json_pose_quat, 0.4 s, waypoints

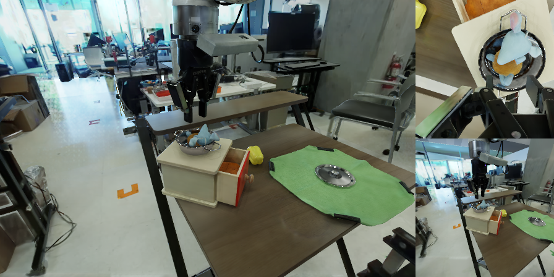R 706 324 196, 5 3 -100, -46 89 0, 45. Camera 268 455 369, 83 -30 -46, -36 -93 -3
{"arm": {"position": [0.706, 0.324, 0.196], "rotation": [0.030, -0.234, 0.972, 0.009], "gripper": 0.045}}

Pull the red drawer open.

{"arm": {"position": [0.650, 0.271, 0.212], "rotation": [0.089, -0.296, 0.950, 0.036]}}
